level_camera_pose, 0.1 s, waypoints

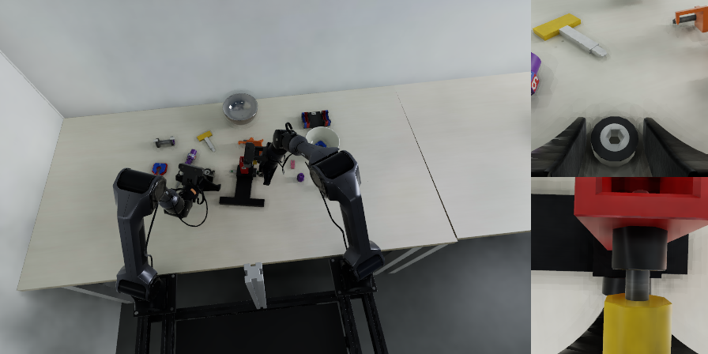R -27 972 543, -33 94 2, 7 0 100, 15. L -234 981 547, 24 51 82, 96 0 -28, 43. Camera 998, -1 88 47, 100 1 0
R493743386467594502507500600015 L441745387524551582596500472043

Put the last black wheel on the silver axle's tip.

R493743386467594502507501600000 L440739382524550583596500472043
